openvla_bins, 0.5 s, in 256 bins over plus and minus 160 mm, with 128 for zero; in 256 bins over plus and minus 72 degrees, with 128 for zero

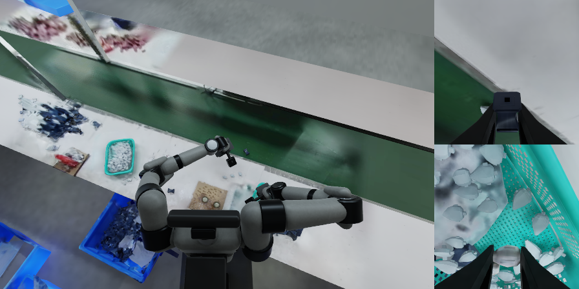R 233 277 1168, 2 51 86, -44 -77 46, 22. L 18 39 1285, -12 30 95, -87 44 -25, 19. Camera 1198, -2 -50 -86

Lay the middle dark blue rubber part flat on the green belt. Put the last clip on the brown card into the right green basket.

127 134 136 128 128 128 102 185 110 164 128 128 128 17
